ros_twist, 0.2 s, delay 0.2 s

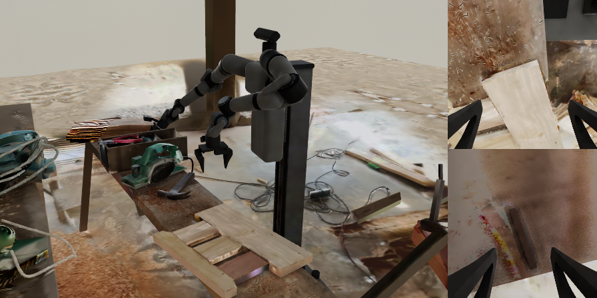R 384 -635 44, 64 -5 -77, -6 -100 1, 56. L 291 181 185, -4 0 -100, -100 1 4, 89. Camera 821 1766 871, -32 -88 -34, -94 34 0

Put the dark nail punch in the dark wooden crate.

right_twist: {linear: {x: 0.000, y: 0.004, z: -0.003}, angular: {x: 0.01, y: 0.00, z: 0.01}}
right_gripper: {position: 0.057}
left_twist: {linear: {x: 0.000, y: 0.000, z: 0.000}, angular: {x: 0.00, y: 0.00, z: 0.00}}
left_gripper: {position: 0.089}
